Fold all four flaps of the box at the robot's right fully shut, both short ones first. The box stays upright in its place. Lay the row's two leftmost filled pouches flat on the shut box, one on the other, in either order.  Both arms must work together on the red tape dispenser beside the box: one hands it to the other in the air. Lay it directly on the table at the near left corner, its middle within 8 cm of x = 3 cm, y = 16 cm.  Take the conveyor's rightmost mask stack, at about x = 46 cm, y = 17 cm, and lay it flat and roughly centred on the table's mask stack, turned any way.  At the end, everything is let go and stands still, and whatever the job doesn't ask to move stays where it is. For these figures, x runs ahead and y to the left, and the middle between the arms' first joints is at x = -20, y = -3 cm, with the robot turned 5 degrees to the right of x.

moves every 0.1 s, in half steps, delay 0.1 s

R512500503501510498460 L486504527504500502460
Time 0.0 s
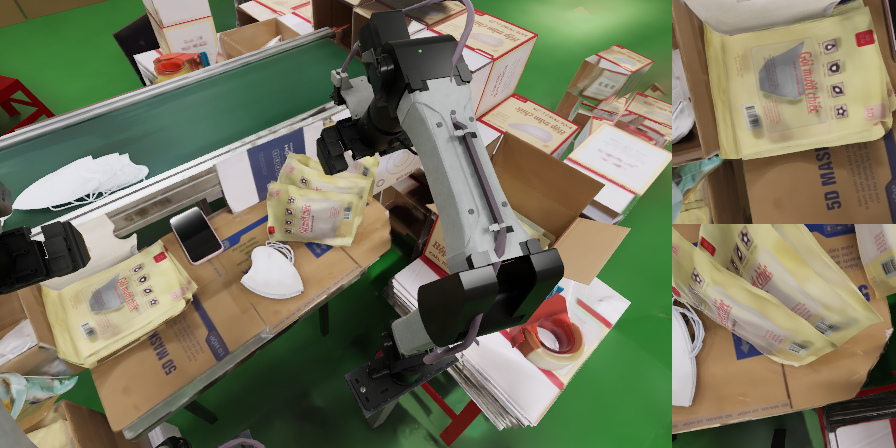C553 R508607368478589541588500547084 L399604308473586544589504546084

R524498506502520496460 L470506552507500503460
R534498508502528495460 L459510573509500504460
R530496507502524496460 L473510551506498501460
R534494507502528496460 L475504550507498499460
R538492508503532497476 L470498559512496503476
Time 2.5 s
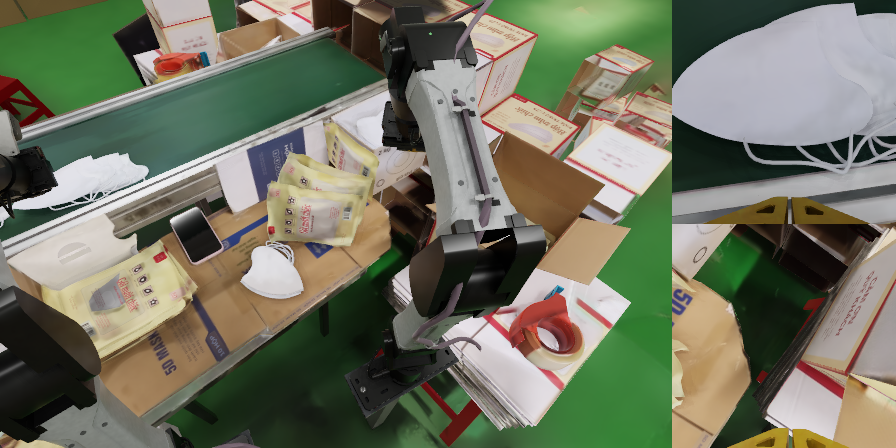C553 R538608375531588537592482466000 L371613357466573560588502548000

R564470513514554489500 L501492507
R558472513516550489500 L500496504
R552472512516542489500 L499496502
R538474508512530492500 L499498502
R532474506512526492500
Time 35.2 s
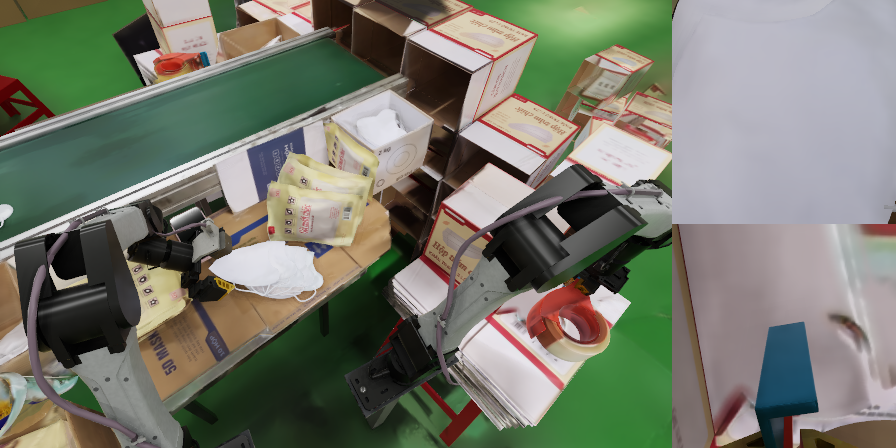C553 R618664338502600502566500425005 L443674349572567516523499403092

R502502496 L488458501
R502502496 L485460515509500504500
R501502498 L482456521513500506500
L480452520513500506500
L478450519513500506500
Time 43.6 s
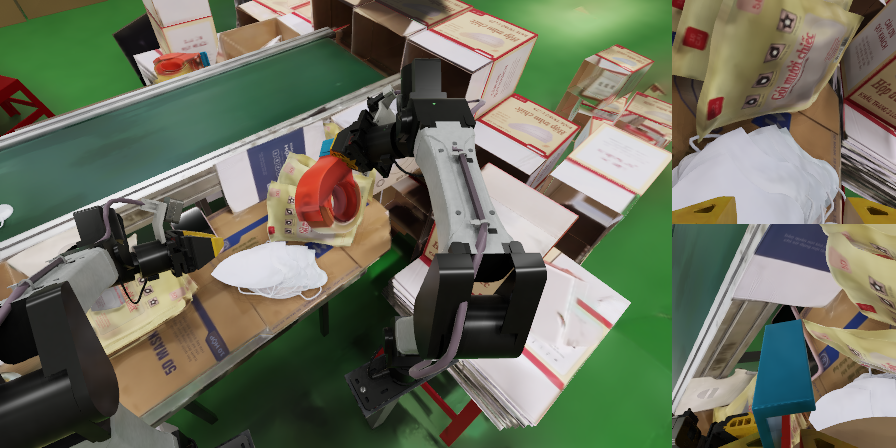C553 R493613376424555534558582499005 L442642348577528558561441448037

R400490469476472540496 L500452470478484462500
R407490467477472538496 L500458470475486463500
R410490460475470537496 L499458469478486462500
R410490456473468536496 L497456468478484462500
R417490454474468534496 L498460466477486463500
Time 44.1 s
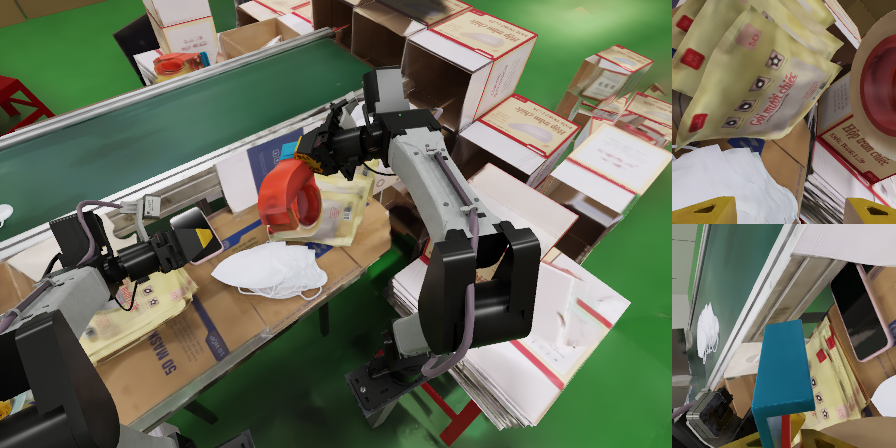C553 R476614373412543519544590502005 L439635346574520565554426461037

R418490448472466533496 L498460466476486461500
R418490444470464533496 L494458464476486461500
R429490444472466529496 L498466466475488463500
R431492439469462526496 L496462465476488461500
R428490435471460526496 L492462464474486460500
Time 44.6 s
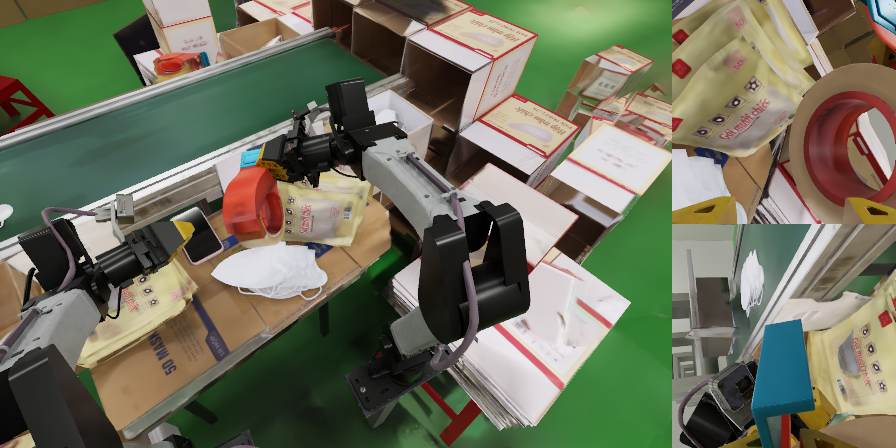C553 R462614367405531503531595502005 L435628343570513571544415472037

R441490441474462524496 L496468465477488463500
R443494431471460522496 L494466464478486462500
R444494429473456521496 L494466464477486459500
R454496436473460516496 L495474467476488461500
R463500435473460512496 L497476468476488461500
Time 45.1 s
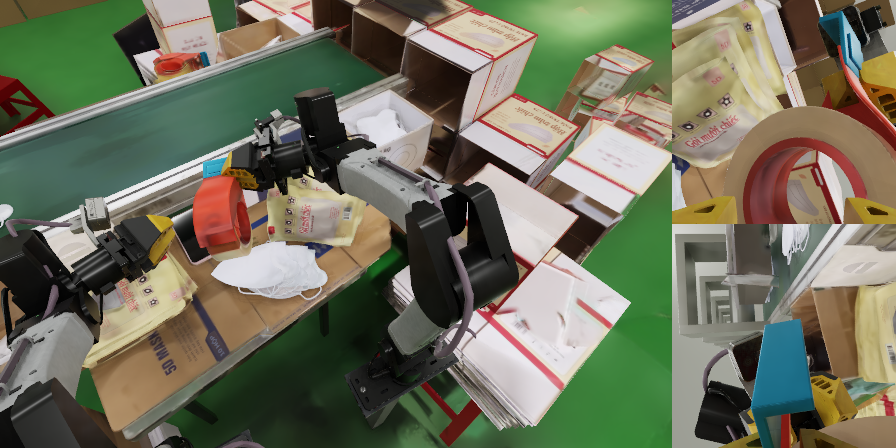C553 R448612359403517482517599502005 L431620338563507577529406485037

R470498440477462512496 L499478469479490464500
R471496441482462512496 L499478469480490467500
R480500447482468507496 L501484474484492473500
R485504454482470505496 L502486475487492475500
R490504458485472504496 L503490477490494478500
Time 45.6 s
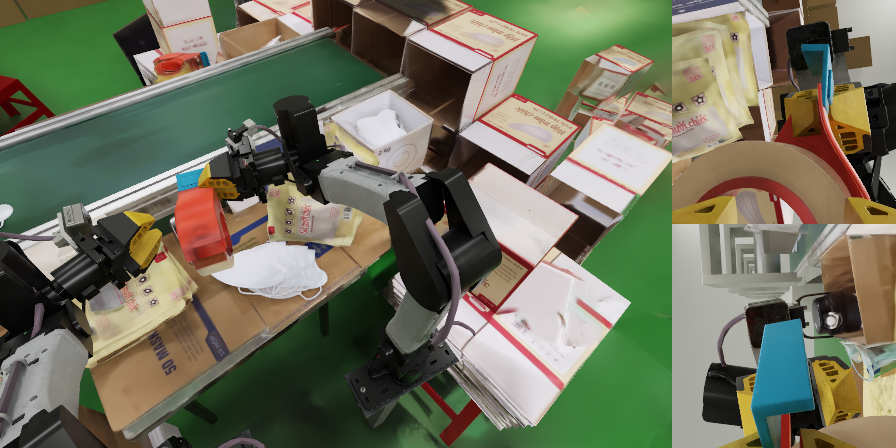C553 R441611352406507466507600502005 L428615335558504581514401495037

R491506461486474502496 L505492478490494478500
R495508463487474501496 L504494480489494480500
R494506464489476500496 L505494478491494481500
R493506466491476500496 L504492480492494483500
R493504466494478504496 L504492480492494483500
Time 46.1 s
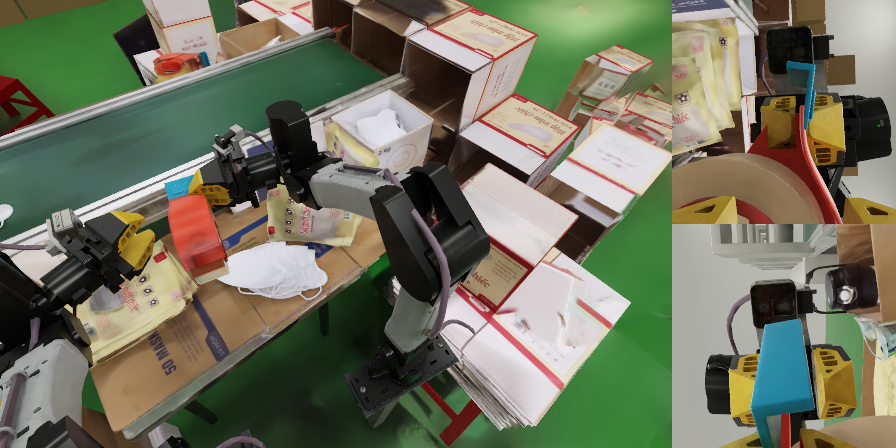C553 R439611348410503457502600502005 L427612333555502583504400499037

R499504473493482501496 L507498485493496486500
R503510479487486494496 L508502488495496491500
R503510484490488493496 L509504489496498494500
R503508484492490494496 L509504489
R502506486495490498496 L509504491
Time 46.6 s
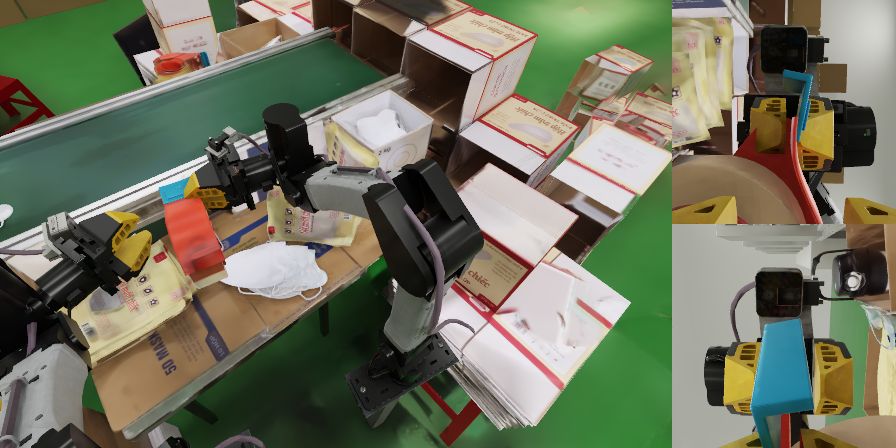C553 R438611347411502454503600500005 L426612332555501584500400501037

R502502486496490498496 L509504491
R503502488496492498496 L508504492
R501502492496494498496 L503502497
R502502496
hold
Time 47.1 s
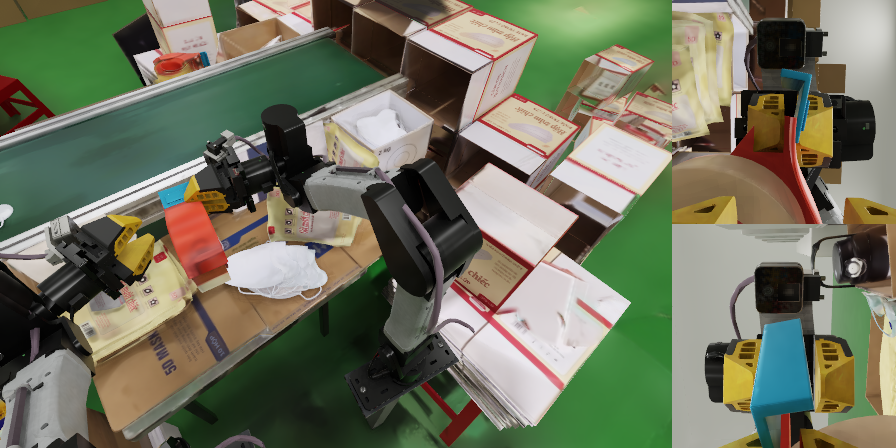C553 R439612345413502451503600498005 L428612331555501584499400502037

hold
hold
hold
hold
L505500522502514501500
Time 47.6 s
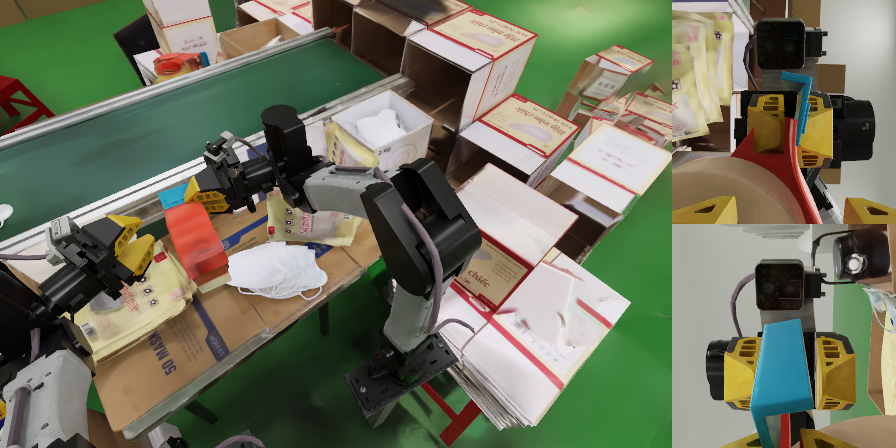C553 R439611345413502450503600498005 L428612331554501584499400502037

L510500537502526501500
L511504544497530497500
L517492540498528499500
L523484532501526503500
L523484528503522503500
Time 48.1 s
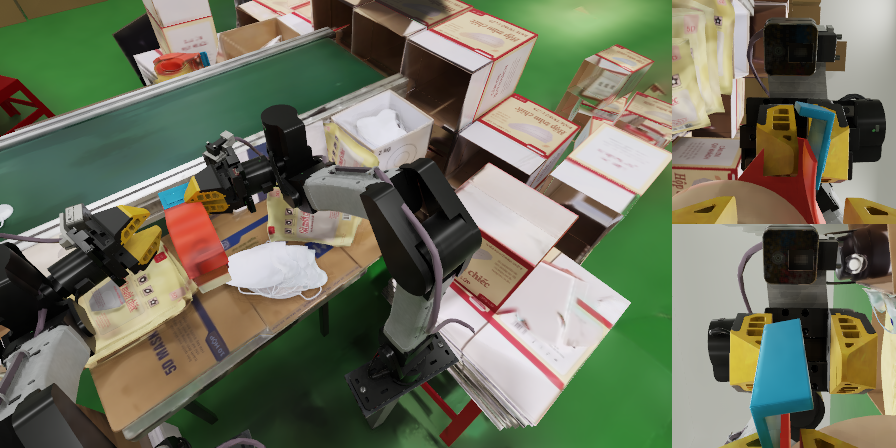C553 R439611345413502450503600498005 L429614338565501576498400503037

L517488521503518503500
L516490518503514503500
L514486517505514504500
L516488518505514504500
L515490520503512503500
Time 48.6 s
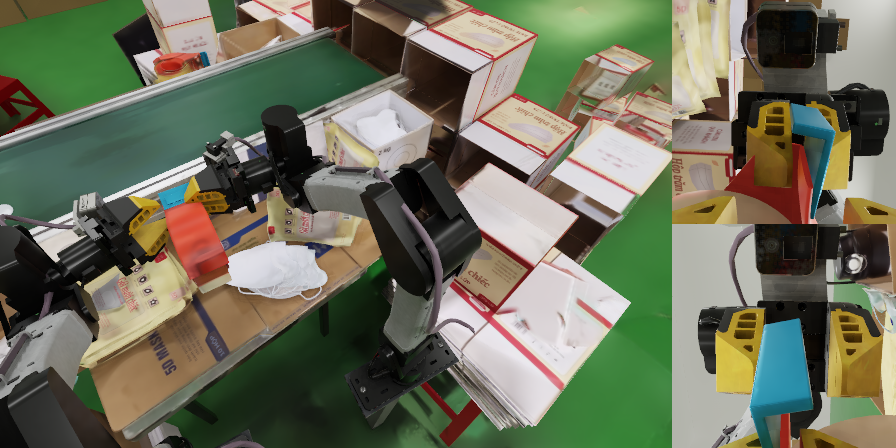C553 R439612345413502450503600498005 L432614340569501573498400503037

L515488520503512503500
L511488516505510504500
L507490514506508505500
L504490511505506504464
L505492509504506502464
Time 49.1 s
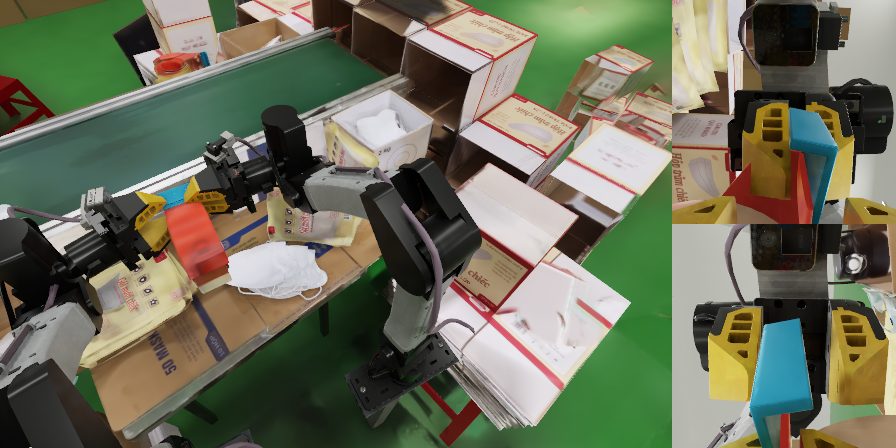C553 R439612345413502450503600498005 L433613341570501571499400503014

L503492508504506502487
R500496500 L503496508
R500496500 L504498506
R501496498 L504496506
R499496497 L503496503
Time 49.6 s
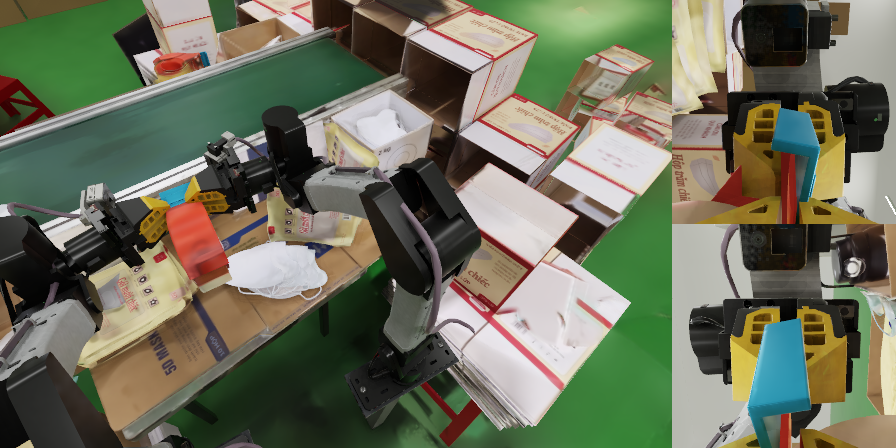C553 R439612346413502451504600498005 L433613342572501570500400501005

R500496496 L504496502
R500496496 L504496502
R501496494 L504496500
R501496494 L503496499
R501496494 L503496499
R501496494 L503496499
R501496494 L503496499
R500496496 L503496499
R500496496 L503496499
R500496496 L503496499
R500496496 L503496499
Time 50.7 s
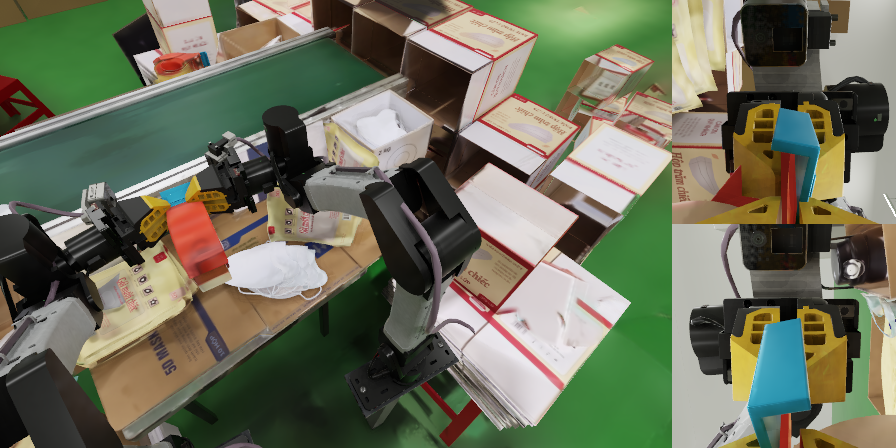C553 R439612346413502452504600497005 L433613343572501570499400502005

R500496496
R500496496502498501526
R500496496502498501526
R500496500502500501517
R501496513502506501500 L486498502501494503497
R500498515502508501500 L484498502501492503497
R501498513500508500500 L488498501505494504497
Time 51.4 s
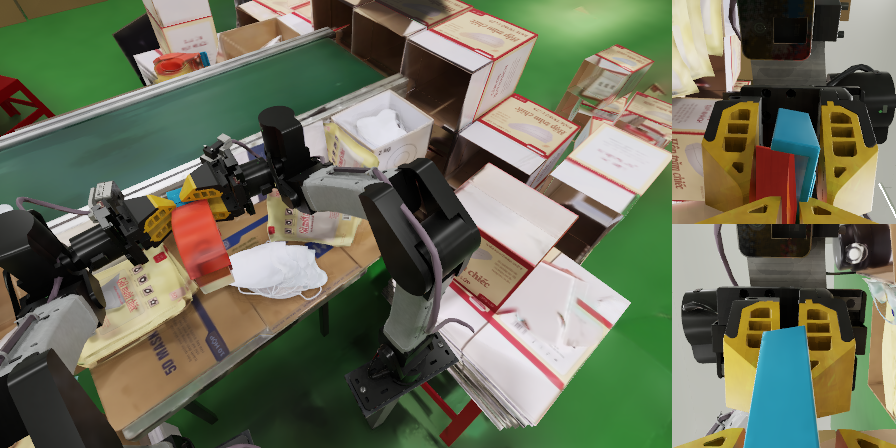C553 R439612343415502448504600498029 L436613342575501566498400504005

R524498526500516500500 L491498500506494505497
R548500539500526500500 L491500500503494503497
R567508552504532500520 L468522492508488512497
R570526555505534498520 L451538483515482524497
R546530540505524498510 L460530482518486528497
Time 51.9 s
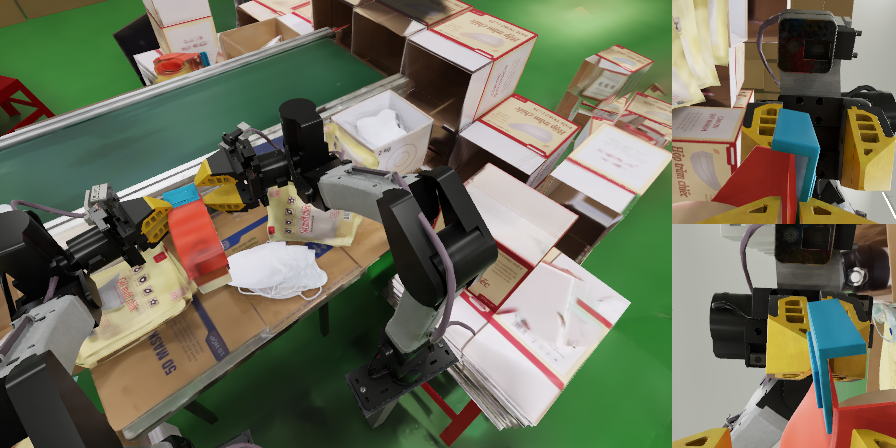C553 R448609350409502459502600501049 L430615342570503571500400504005

R540540544516524498500 L468530479525488537497
R543548552525526498500 L470530474530490546497
R546546560540528498500 L464526469532488556497
R541540555554526498500 L467524466531488562497
R528526545565518496500 L477512468530494570497
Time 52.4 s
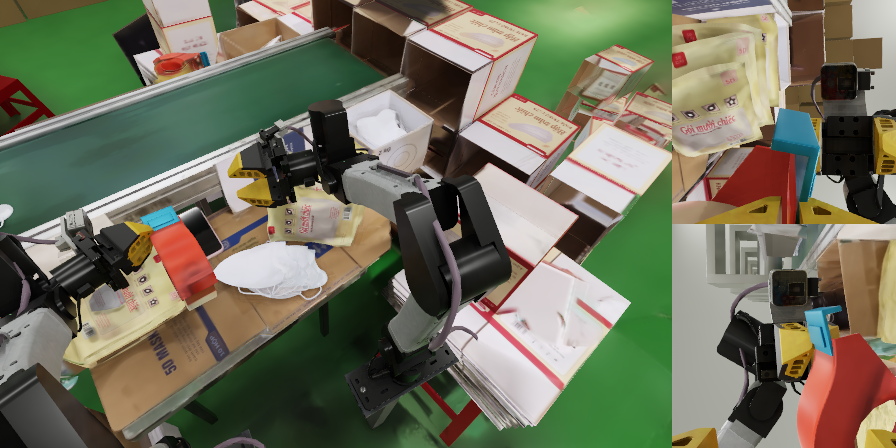C553 R457617359404510474508599506050 L422626337558513581519402502005

R520512539575514494500 L484502471528498574497
R512508532577508490500 L492498473526504575497
R510510526573504484500 L499498473519508574497
R507512523570498481500 L506500472513514569497
R505514522569496478500 L510498474509516568497
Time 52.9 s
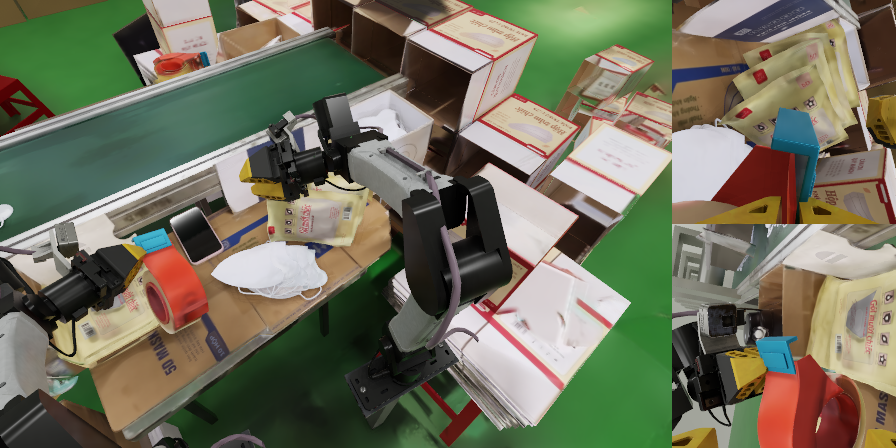C553 R460618361405526482518591537050 L420630330548533581554416502005

R506518520564492474500 L514500473506520564497
R507524518557490471500 L519500471501524562497
R508526521555486470500 L526504472495528555497
R510530522551484468500 L527506475493530554497
R517532525548482467500 L528508475491532551497
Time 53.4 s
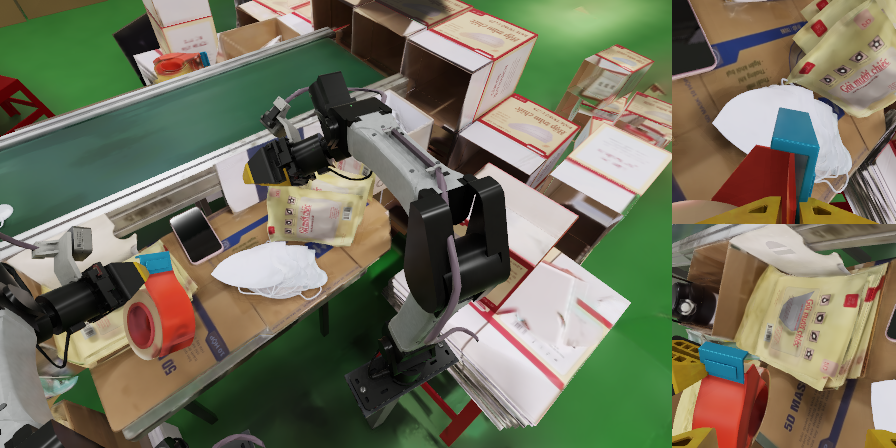C553 R462617362412547488528570566050 L422632322541556572580440501005

R522530525546482466500 L529510474490534548497
R529528528546480466500 L527514473489534545497
R533526530543480467500 L526518472486536542497
R541526536541480466500 L523520473484536541497
R546526538540480463500 L522522475485538539497
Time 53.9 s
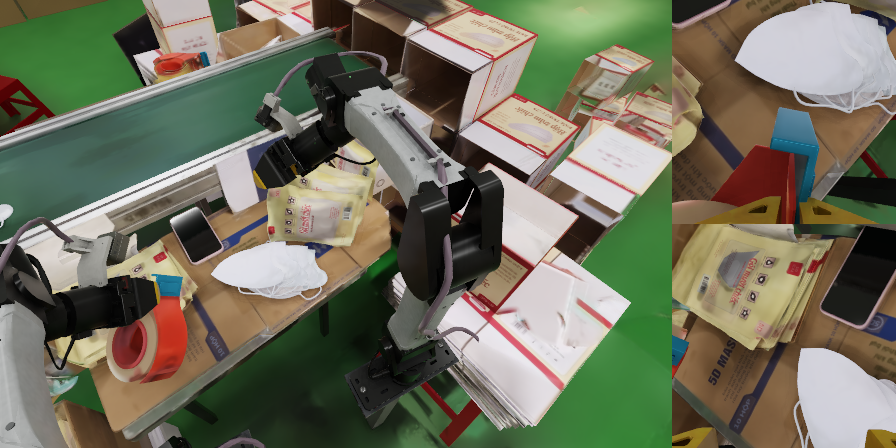C553 R468616363425566493530544585050 L427636315536575555592463490005

R557526543537480462500 L520526476485538539497
R567524547537480462500 L518530475483538538497
R576524551535478461500 L515536476482538536497
R581524549533478460500 L513542475480538535497
R587522550531476459500 L513550475479538532497
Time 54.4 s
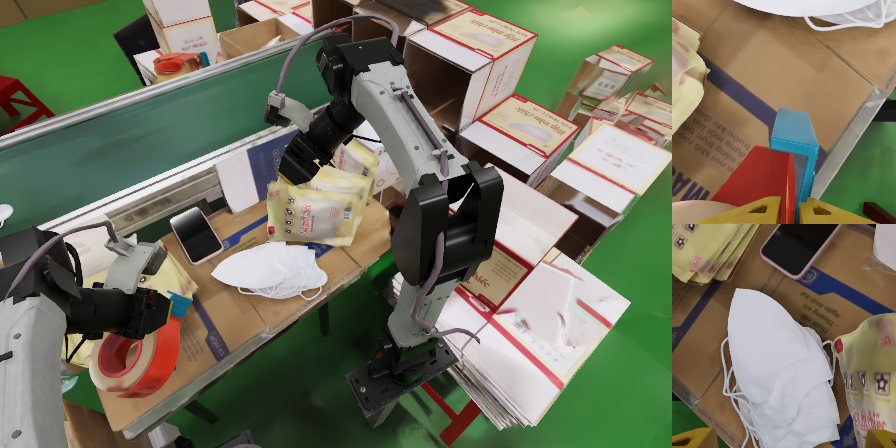C553 R482615369443582502524514596050 L430642311525590537594487469005

R591520547527476459500 L514558473475538531497
R570522540519482467500 L511554476479530522497
R542524529510488478500 L511568476478530521497
R521526518501494487500 L512584477475534522497
R512524512495498491500 L516592474475532517497
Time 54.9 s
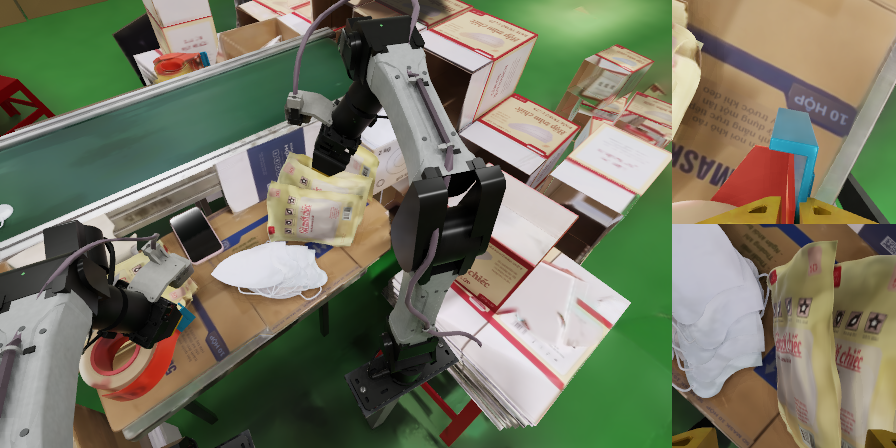C553 R491615373455589509515498599050 L432650309514596524587499451005

R510524511494500493500 L511588474476526514497
R508524512494502495500 L508578477481518509497
R506524511493502497500 L509572480484514506497
R506520507493502497500 L512570479487510501497
R503514503495502498500 L512570479487508499497
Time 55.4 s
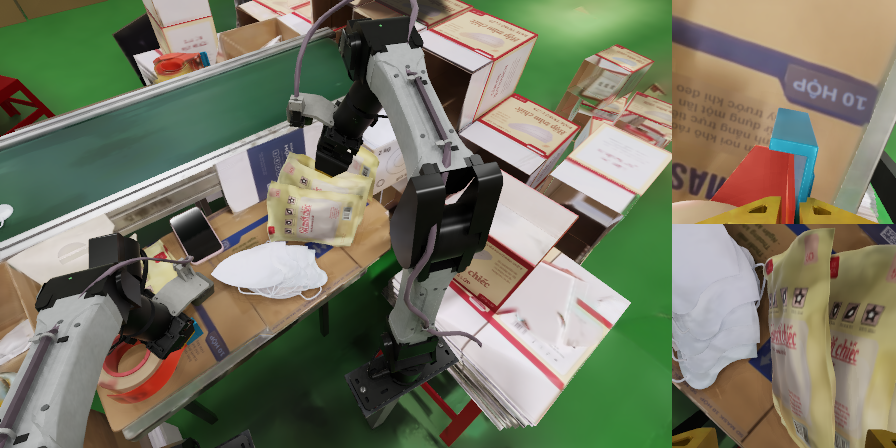C553 R492617375456590507515499599050 L432661308509598520583503444005

R502508501 L512570479486506496497
R501504498 L513572480486506496497
R501504498 L514556478486506496497
R501504498 L515540476486506496497
R501504498 L514528478488506497523
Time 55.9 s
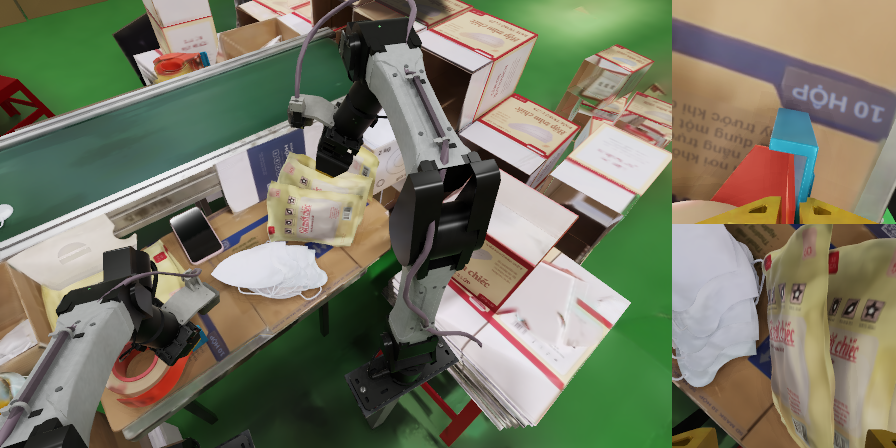C553 R492617375457590507515499599050 L431668308509598518583503444008

R501504498 L513526480490506498523
R499504497 L515526481491506496515
R499504497 L517526481491506496500
R499504497 L514524482492504494500
L510516487494502495500
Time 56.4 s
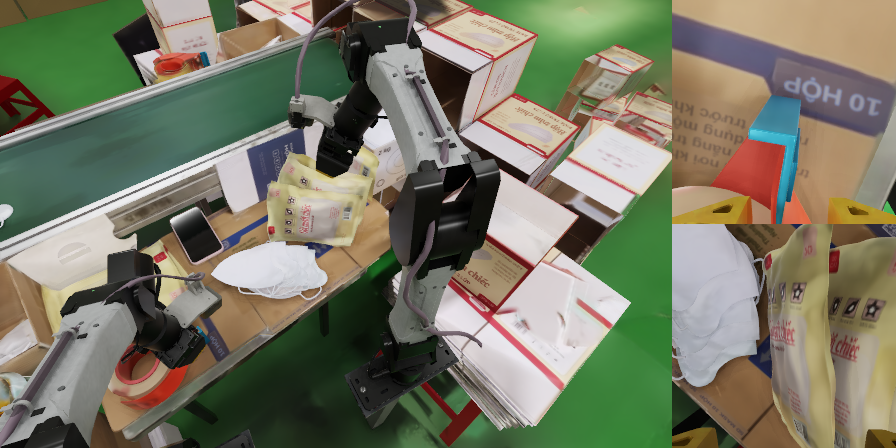C553 R492618375457590507515500599050 L432670306509598515582502442026

L507488494
L505462498
L503438503
L500422515507500499500
L497430523513500501500
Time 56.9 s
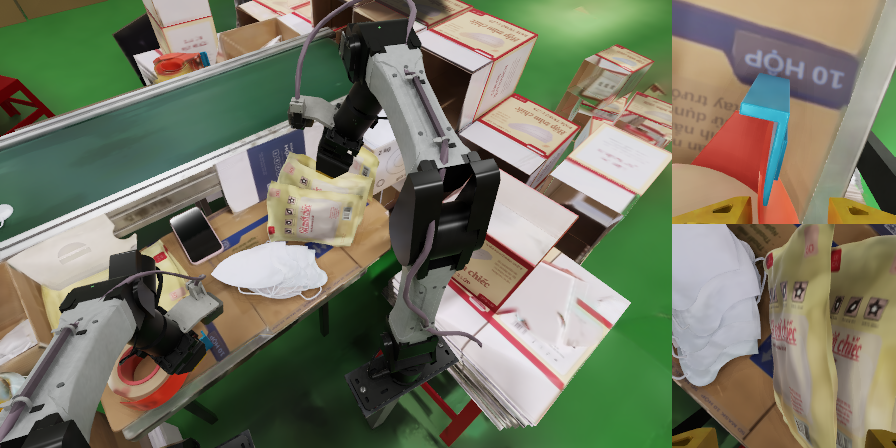C553 R492618375457590506515500599050 L433666303512599508581495442026

L497434523514500502500
L499440517511500500500
L499440517511500500500
L498444519513500501500
L499448517511500500500
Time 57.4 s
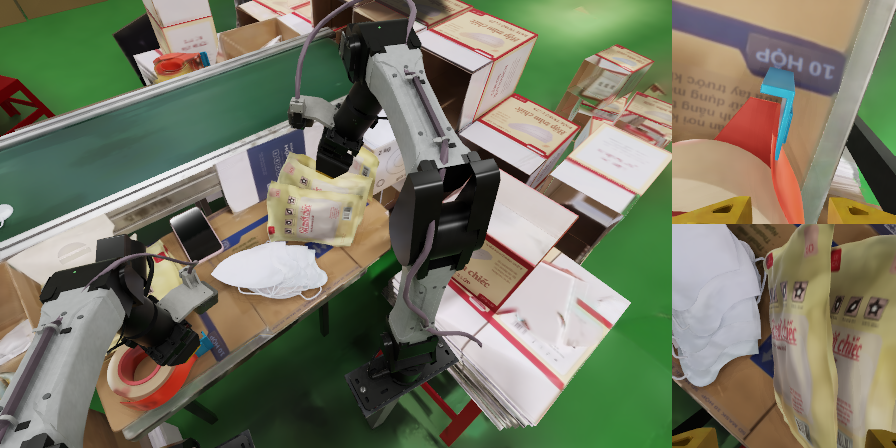C553 R492618375457590506516500599050 L433658304511599509581496442026

L500452515511500500500
L500454515511500500500
L500458515511500500500
L501456513511500500500
L501460513511500500500
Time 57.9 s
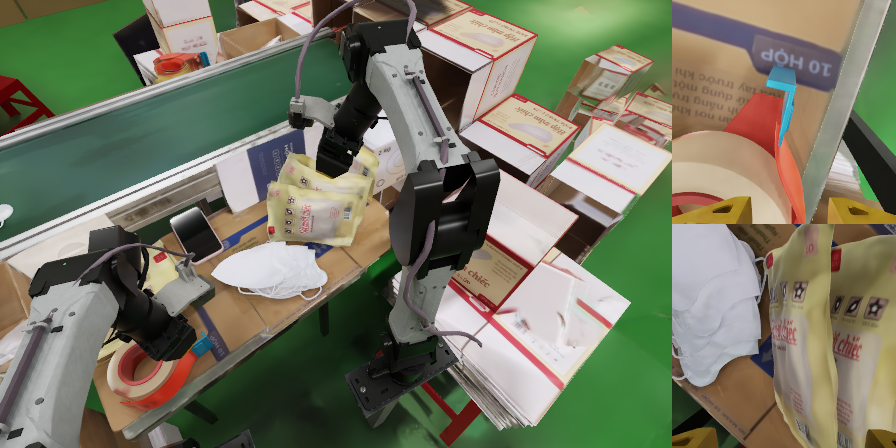C553 R492618375457590506516500599050 L433654304511599509581496442026

L501466513511500500500
L499470513511500500500
L500472511509500500500
L500472511509500500500
L500478511509498500500
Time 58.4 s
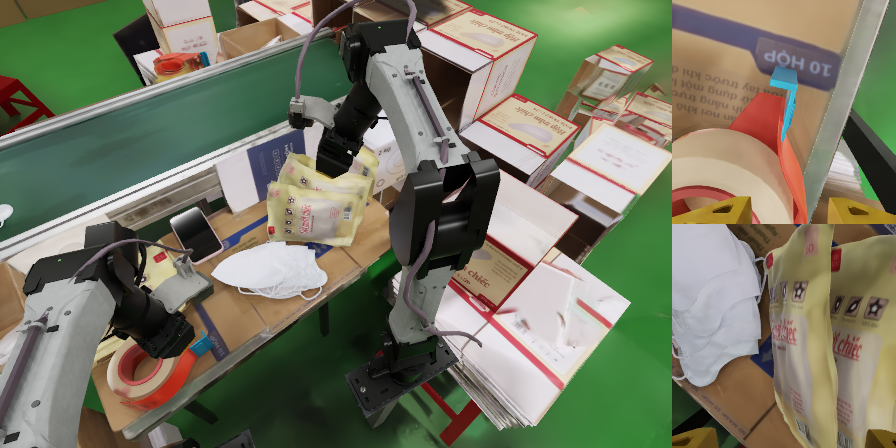C553 R492618375457590506516500599050 L433651305511599512581498442026

L500488504
L502496501
L500498500
hold
hold
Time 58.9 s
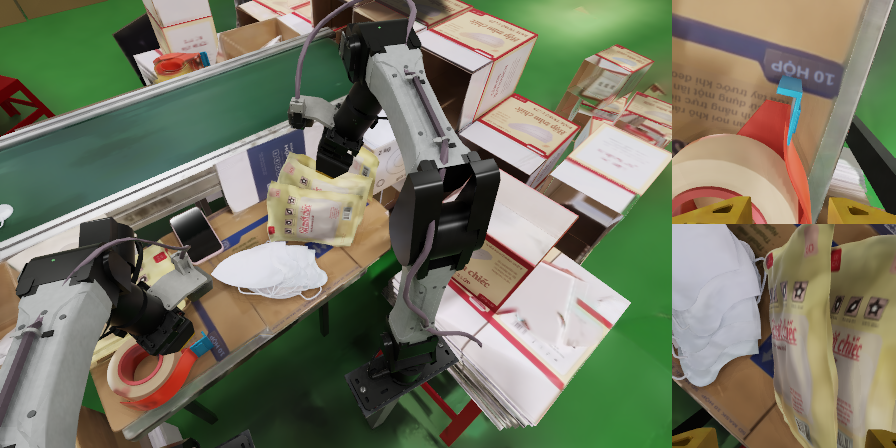C553 R492619375457590506516501599050 L433650306511598514581499441026

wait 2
R493528506501498498500
R486556511499496497500
R485576515500494496500
R487552510502494496500
R485554509502494496500
R482562516503494497500
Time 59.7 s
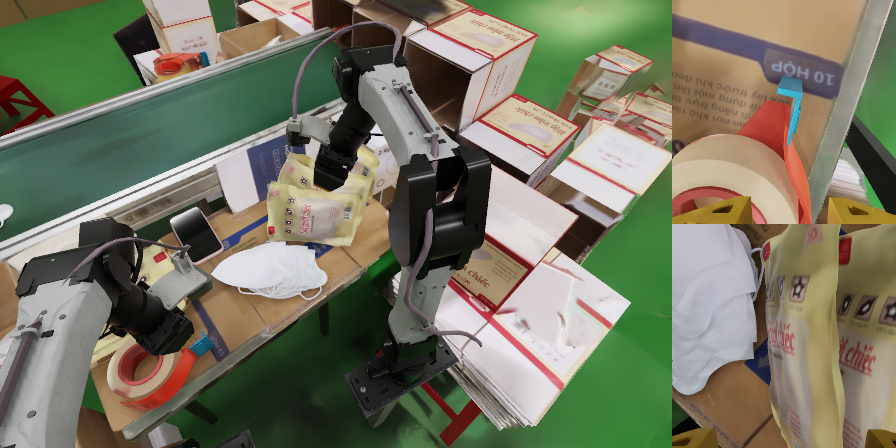C553 R490630377458591504514502599050 L433650306511598514581499441026

R478578514502494496500
R485560509500494496500
R486552507498496495500
R483546510
R479552508
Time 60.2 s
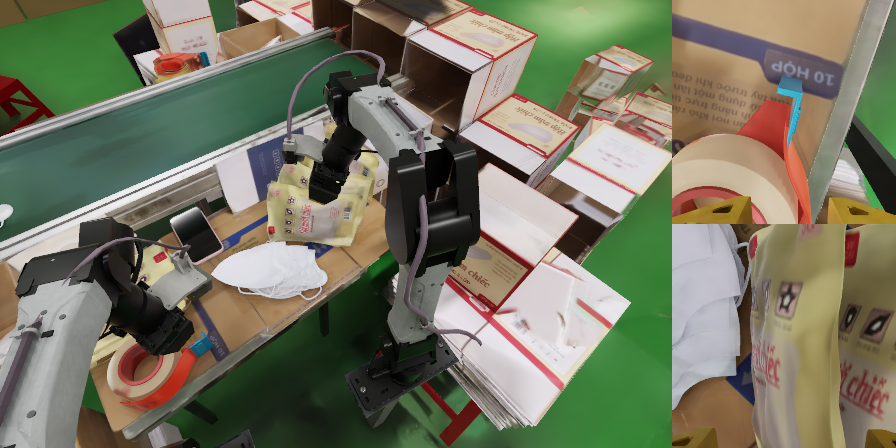C553 R486643379459591503510501599050 L433650306511598514581499442026

R479554504
R479554504
R476552505
R486536502
R493520501
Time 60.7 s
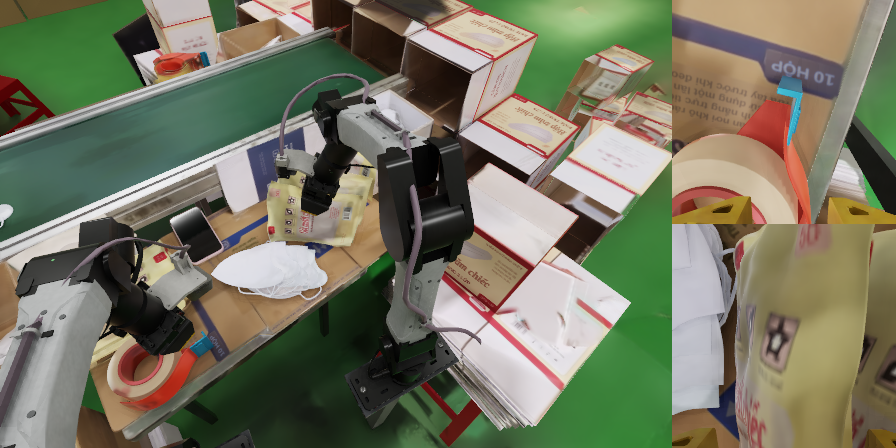C553 R482652379459591502510502600050 L433650306511598514581499442026

R496506509501500498486
R498504514503500499486
R498504514503500499460
R496500514504500500464
R496498514504500500479
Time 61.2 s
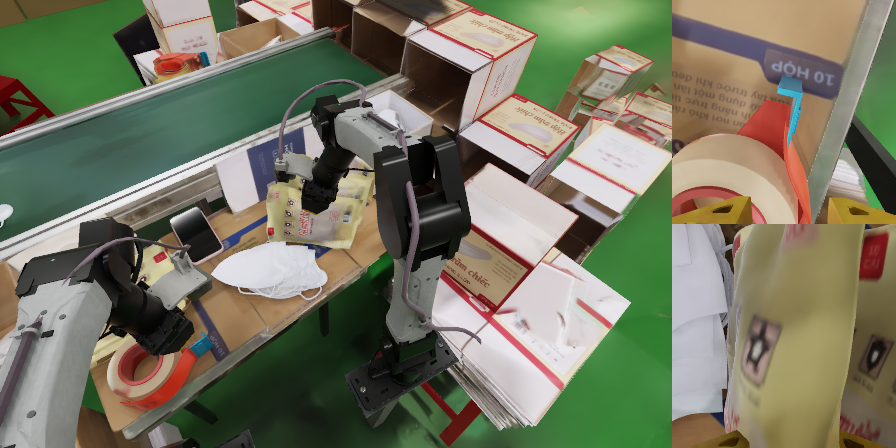C553 R483653378460592501510503599021 L433650306511598514581499442026

R496498514504500500480
R496498514504500500480
R496468514
R496438514
R497410512
R495396511507500503490
R494428508507500503490
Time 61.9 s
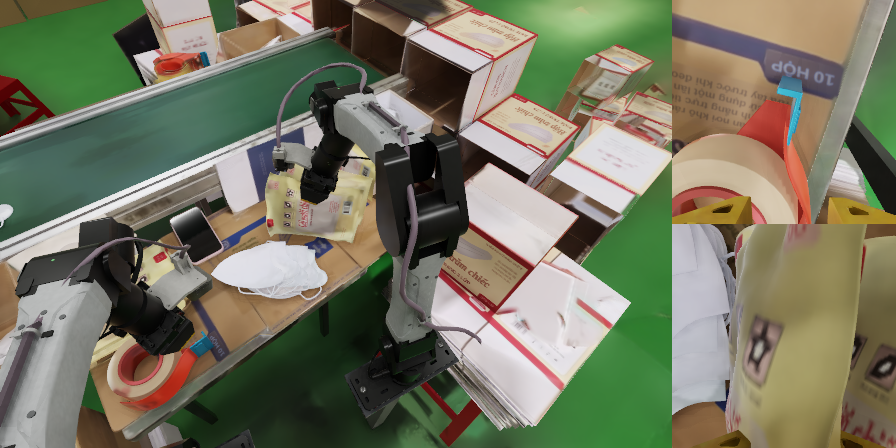C553 R482641381461592503510502599021 L433650306511598514581499442026

R495460506505500502490
R498486499
R498486499
R498486499
R498486499
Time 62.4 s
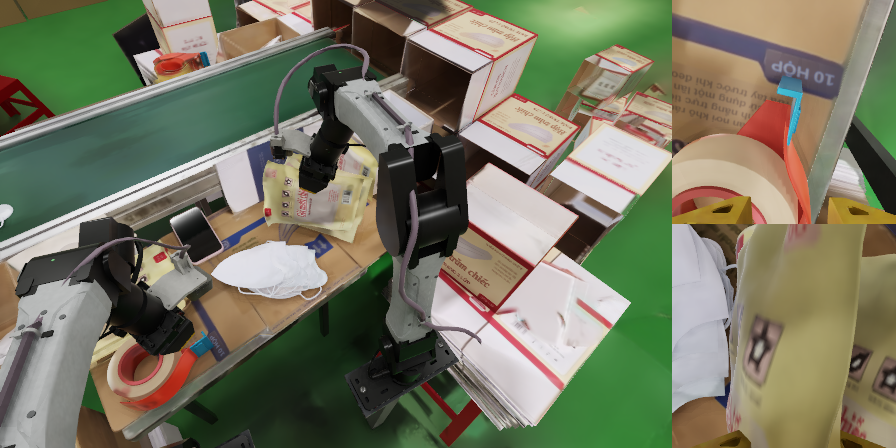C553 R482640381461592503511501599020 L433650306511598514581499442026

R498488499
R498492499
R498494499
R498494499
R498496499
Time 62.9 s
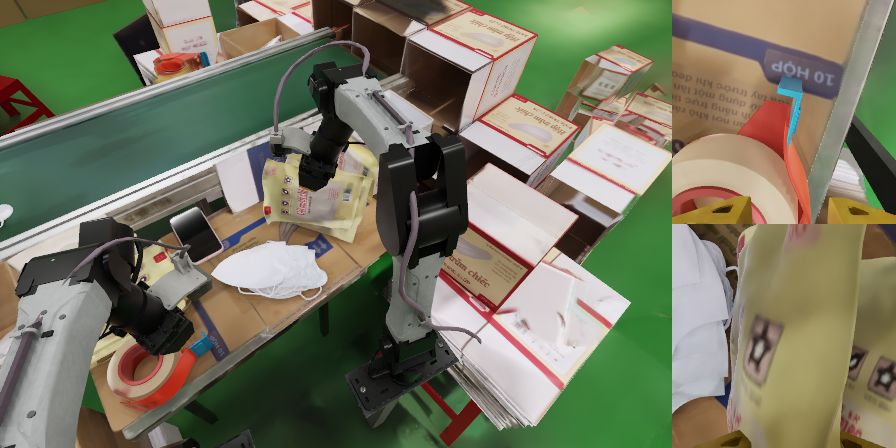C553 R482638381460592504511500599020 L433650306511598514581499442026

R498496499
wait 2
R521478496498512510490
R544458494495526517490
R562440488493536525490
R571432483493540530490
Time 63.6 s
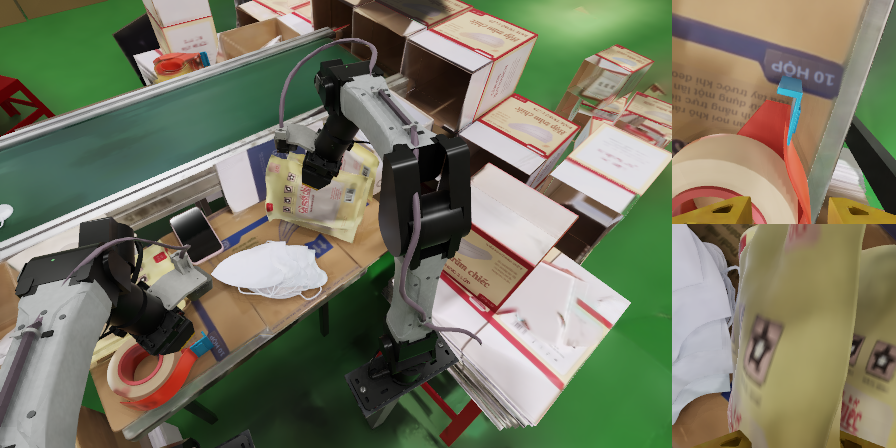C553 R489632382455589508523503597020 L433650306511598514581499442026

R566440475490540533490
R563452471485540533490
R561462472483540534490
R561464472485540533490
R559466471487540534490
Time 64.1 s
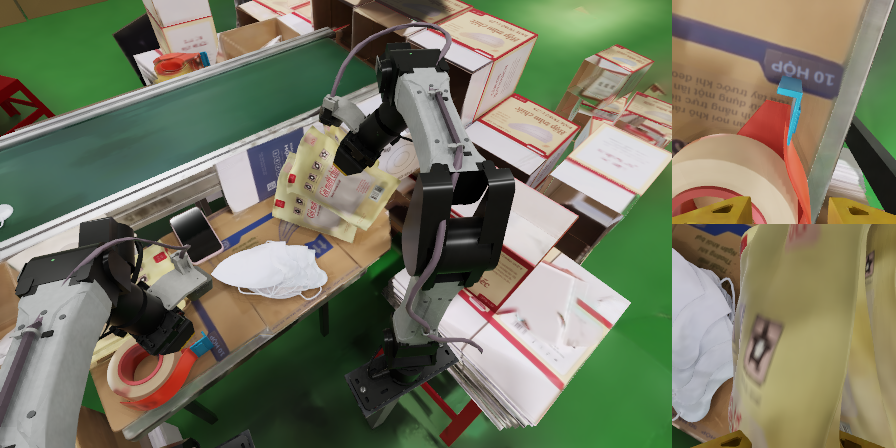C553 R503622380445582517547513588020 L433650306511598514581499442026

R558466473487540534490
R557470475489540535490
R558474478489540535490
R557478480490540533490
R556480481490540533490
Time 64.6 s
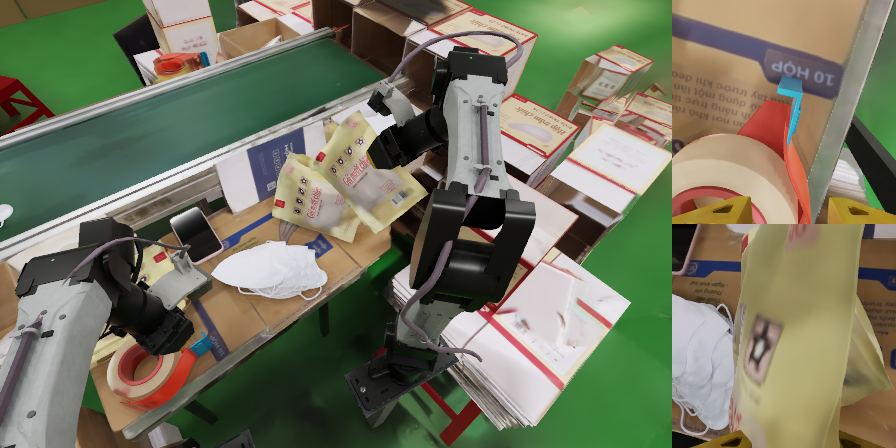C553 R520615377439572532569528567020 L433650306511598514581499442026

R557484484490540533490
R561486486490542533490
R562488488491542531490
R564490489491542531490
R564492489491542531490
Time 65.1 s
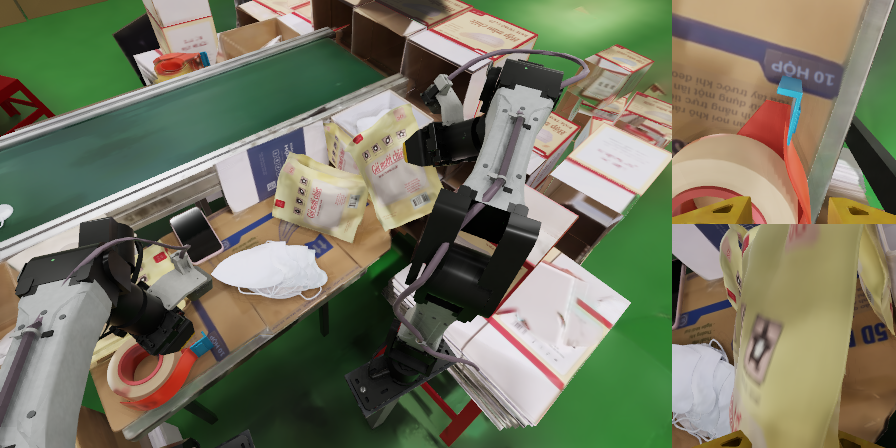C553 R534612376440566546579541545020 L433650306511598514581499442026

R567494493491542531490
R570496494491542531490
R574498496491542531490
R580502498491544531490
R583502500492544532490
